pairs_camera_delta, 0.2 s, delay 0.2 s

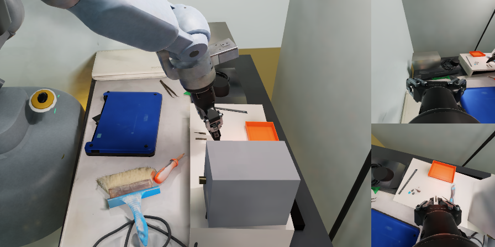R 73 36 855, 25 69 68, 33 60 -73, 16. L -87 -289 1111, 81 49 32, -9 64 -76, 103. Camera 656, 0 -77 -64

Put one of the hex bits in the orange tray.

R: position x=+2 y=+1 z=+2 rotation rx=+0.4 ry=+0.3 rz=+0.1 grip=-1
